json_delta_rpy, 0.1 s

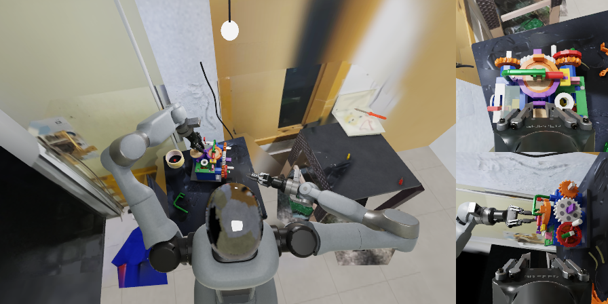R 361 -104 195, 46 88 -13, 7 -18 -98, 28. L 540 110 169, -5 -34 -94, -99 14 0, 22. Camera -173 16 1247, 54 -3 -84, -8 -100 -2

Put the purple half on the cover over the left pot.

{"right": {"grip": 0.27}, "left": {"position": {"x": 0.3, "y": 1.4, "z": 0.1}, "grip": 0.05}}
